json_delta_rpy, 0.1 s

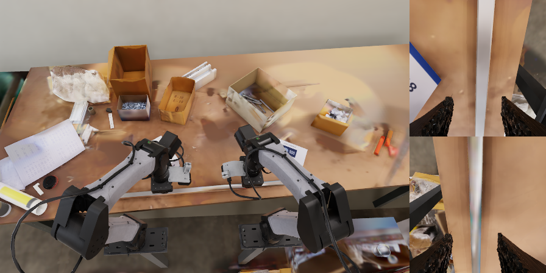R 176 -162 74, 0 1 -100, 100 3 0, 50. L 170 133 69, 1 -1 -100, -100 -6 -1, 51. Camera -163 11 912, 53 -3 -85, -4 -100 1

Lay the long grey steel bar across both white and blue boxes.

{"right": {"rotation": {"roll": 0.2, "pitch": 0.0, "yaw": 0.0}}, "left": {"position": {"x": 0.5, "y": -0.1, "z": 0.3}, "rotation": {"roll": 0.1, "pitch": -0.2, "yaw": 0.1}, "grip": 0.53}}
